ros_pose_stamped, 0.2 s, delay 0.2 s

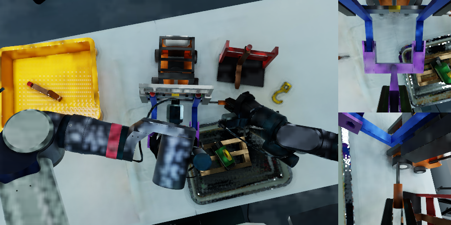R 348 -211 90, 66 48 -58, 71 -16 68, 13. L 252 -4 194, 19 -5 -98, -23 -97 0, 12. Camera 172 24 992, 20 -4 -98, -19 -98 0
right_pose: {position: {x: 0.3481, y: -0.2112, z: 0.0898}, orientation: {x: 0.615, y: 0.641, z: 0.452, w: 0.083}}
right_gripper: {position: 0.0134}
left_pose: {position: {x: 0.2518, y: -0.0039, z: 0.1944}, orientation: {x: 0.988, y: -0.113, z: 0.100, w: 0.013}}
left_gripper: {position: 0.0120}

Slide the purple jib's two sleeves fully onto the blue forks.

right_pose: {position: {x: 0.3479, y: -0.2111, z: 0.0896}, orientation: {x: 0.615, y: 0.641, z: 0.452, w: 0.083}}
right_gripper: {position: 0.0000}
left_pose: {position: {x: 0.2727, y: -0.0087, z: 0.1945}, orientation: {x: 0.989, y: -0.113, z: 0.100, w: 0.014}}
left_gripper: {position: 0.0000}
